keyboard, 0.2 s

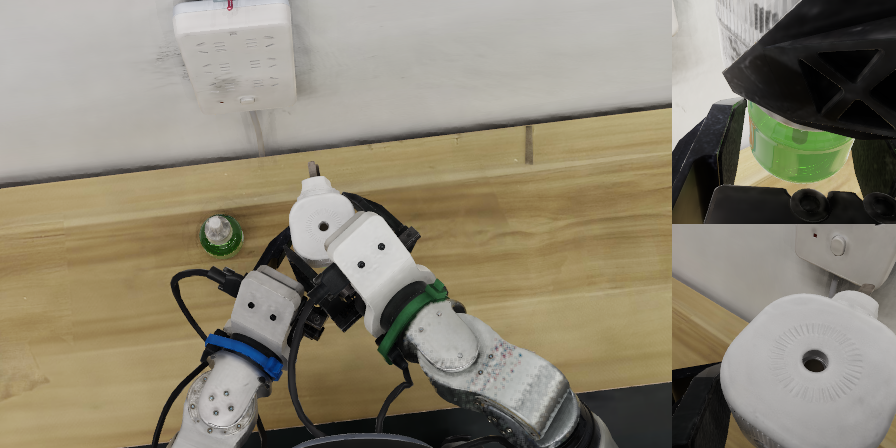R -11 808 183, -60 43 68, 74 -3 67, 61. L -11 847 182, 47 21 86, 88 2 -48, 43. Camera 1043, 0 97 23, 100 0 0

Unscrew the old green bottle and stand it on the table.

R> q6 x40 L> e6 x43
